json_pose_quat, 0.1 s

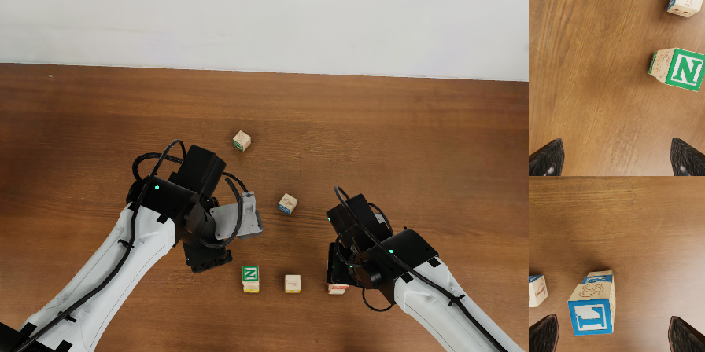R 236 -133 126, 22 -2 -97, -7 -100 1, 67. L 262 117 145, 7 -22 -97, -95 -32 0, 68. Camera 37 26 906, 43 1 -90, 5 -100 1
{"right": {"position": [0.236, -0.133, 0.126], "rotation": [0.007, 0.993, -0.033, 0.112], "gripper": 0.067}, "left": {"position": [0.262, 0.117, 0.145], "rotation": [0.069, 0.806, -0.580, 0.096], "gripper": 0.068}}

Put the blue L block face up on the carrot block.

{"right": {"position": [0.245, -0.150, 0.141], "rotation": [0.011, 0.991, -0.067, 0.117], "gripper": 0.068}}
